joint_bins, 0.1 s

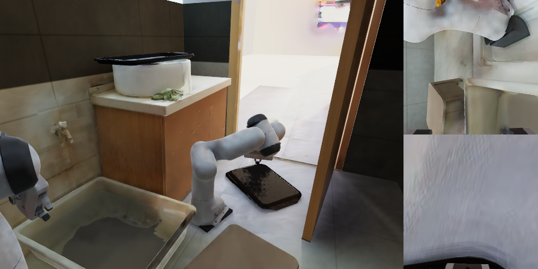R joints 140 67 56 -94 -65 124 55, -127 -1051 33, 1 -1 -100, -98 -21 -1, 0. L joints 29 2 19 -117 -23 67 -69, 286 149 353, -83 3 -55, 55 -2 -83, 54. Camera -418 477 864, 40 -83 -38, -90 -44 0

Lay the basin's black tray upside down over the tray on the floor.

125 127 128 124 127 129 129 0 128 128 128 128 128 128 128 177
